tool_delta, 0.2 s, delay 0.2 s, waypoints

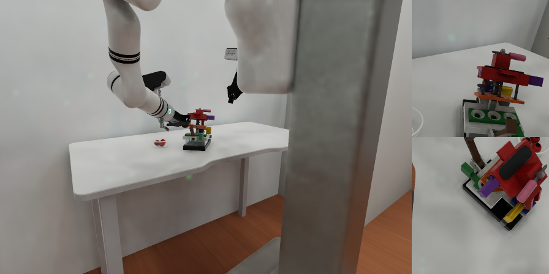R 116 79 1001, -32 95 -5, -55 -14 83, 0. L -75 145 767, 33 42 84, 94 -21 -26, 0. Camera 273, 0 24 97, 100 0 0

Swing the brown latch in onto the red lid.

R556507507495505478500 L481495530496488494500
